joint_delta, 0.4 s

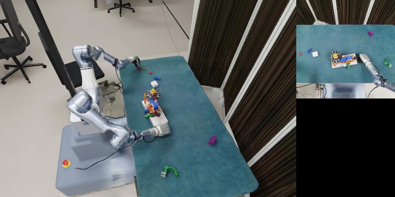R joints 41 -99 15 -65 -68 39 8, 436 -132 17, -15 82 -55, 98 18 -1, 0, tips -16 102 94, -37 108 127, -34 77 77, -48 82 64, -65 80 58. L joints -14 -95 -53 -68 18 61 43, 399 579 41, 54 -18 -83, 39 92 6, 36, tips -5 96 119, 12 123 147, 13 82 71, 32 78 72, 49 80 66. Camera 225 -829 1142, 12 65 -75, 98 -19 -1

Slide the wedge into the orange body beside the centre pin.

R501497500488502503494499t500500501i500499500m500500500 L484476504550516478482499i500499500
